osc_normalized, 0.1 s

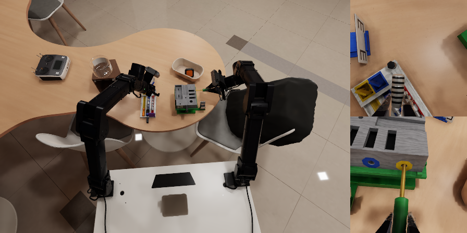R 459 -219 77, 8 84 -54, 100 -4 8, 14. L 473 87 89, 42 -32 -85, -62 -78 -1, 11. Camera -139 -7 927, 47 -2 -88, -7 -100 -1

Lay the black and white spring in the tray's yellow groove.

[0.000, 0.000, 0.000, 0.000, 0.000, 0.000, 1.00, -0.046, 0.043, -0.028, -0.012, 0.016, 0.112, 0.85]
